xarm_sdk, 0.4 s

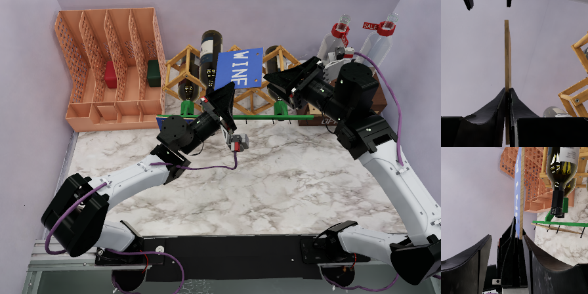R 318 -88 394, 78 61 -13, 11 -34 -94, 35. L 332 6 348, 55 -78 29, 10 -29 -95, 4. Camera -170 42 941, 49 -1 -87, -1 -100 0
right.set_servo_cartesian([318.3, -87.5, 394.3, -98.0, -19.0, -49.2])
right.set_gripper_position(342)
left.set_servo_cartesian([332.5, 6.2, 348.1, -72.8, -4.9, -146.1])
left.set_gripper_position(39)

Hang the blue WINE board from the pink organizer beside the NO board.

right.set_servo_cartesian([318.9, -88.0, 394.1, -98.0, -19.1, -49.4])
right.set_gripper_position(336)
left.set_servo_cartesian([334.4, 11.1, 363.4, -70.8, -5.6, -144.8])
left.set_gripper_position(0)
